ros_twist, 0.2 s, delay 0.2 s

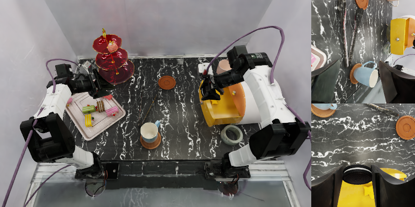R 281 -182 249, 9 74 -66, 99 -3 10, 46. L 345 247 198, 51 -73 -46, -8 -57 82, 68. Camera -125 9 848, 51 2 -86, 0 -100 -2

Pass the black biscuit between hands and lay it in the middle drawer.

right_twist: {linear: {x: -0.015, y: -0.093, z: 0.002}, angular: {x: -0.44, y: -0.07, z: -0.01}}
right_gripper: {position: 0.000}
left_twist: {linear: {x: 0.021, y: 0.133, z: -0.028}, angular: {x: 0.40, y: -0.11, z: 0.21}}
left_gripper: {position: 0.067}
